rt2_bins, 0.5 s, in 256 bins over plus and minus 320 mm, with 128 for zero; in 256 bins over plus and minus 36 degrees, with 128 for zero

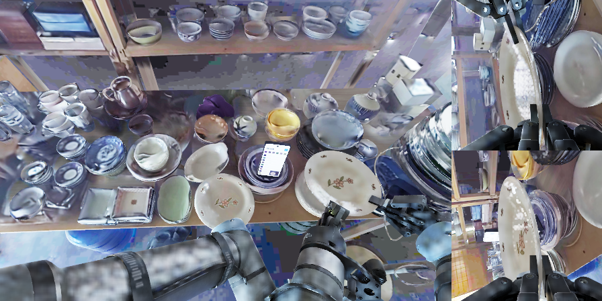R 231 -399 245, 64 64 -43, -36 -25 -90, 6. L 221 -285 248, 70 -55 -45, -39 23 -89, 6. Camera 75 -7 751, 53 -5 -85, -4 -100 3

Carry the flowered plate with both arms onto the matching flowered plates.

0 136 166 147 125 124 179 254 125 163 146 125 124 179 255
